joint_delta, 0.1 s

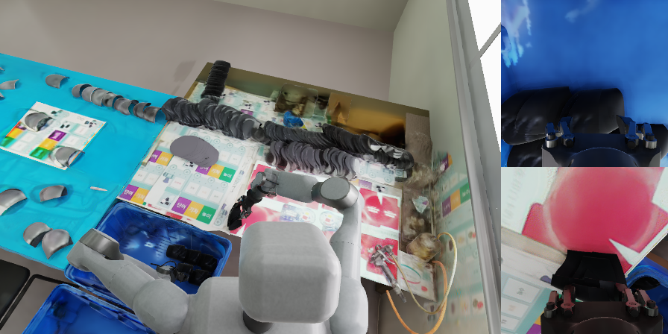R joints 30 77 -101 67 -116 8 41, 494 93 62, -12 49 -86, -97 -23 0, 54. L joints -13 -31 127 -98 87 15 20, 265 354 -135, 33 -12 -94, 33 94 0, 65. Camera -88 24 1332, 56 0 -83, 2 -100 1

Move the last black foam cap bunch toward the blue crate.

R500500500500500500500536 L500500500500500500500513
